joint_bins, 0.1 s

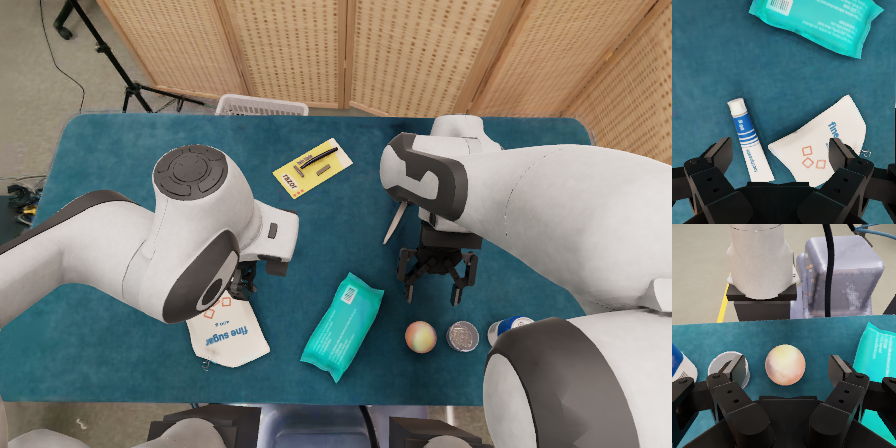R joints 14 17 -8 -127 7 92 137, 314 -194 141, -79 1 -62, 1 100 0, 75. L joints -24 -26 4 -158 3 132 29, 341 130 212, 0 0 -100, -100 9 0, 83. Camera 169 -20 866, 36 2 -93, 6 -100 0

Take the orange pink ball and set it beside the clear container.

done
